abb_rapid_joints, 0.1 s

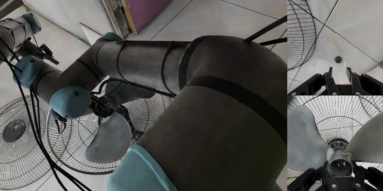R joints 146 -45 72 -113 -108 97, 367 335 208, 23 -21 -95, 65 76 -1, 66. L joints 119 -31 61 -105 -114 -238, 635 681 106, 0 -47 -88, 100 0 0, 44. Camera -1 4 873, 51 25 -82, 13 -97 -21
T_ROB_R: MoveAbsJ [146.0,-45.4,71.8,-113.1,-107.8,97.4], vmax, fine, tool0;
T_ROB_R: g_MoveTo 66.0;
T_ROB_L: MoveAbsJ [118.9,-31.5,61.4,-105.4,-114.3,-237.7], vmax, fine, tool0;
T_ROB_L: g_MoveTo 43.6;

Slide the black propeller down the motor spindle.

T_ROB_R: MoveAbsJ [146.0,-45.0,72.2,-113.7,-107.8,97.4], vmax, fine, tool0;
T_ROB_R: g_MoveTo 25.6;
T_ROB_L: g_MoveTo 44.0;
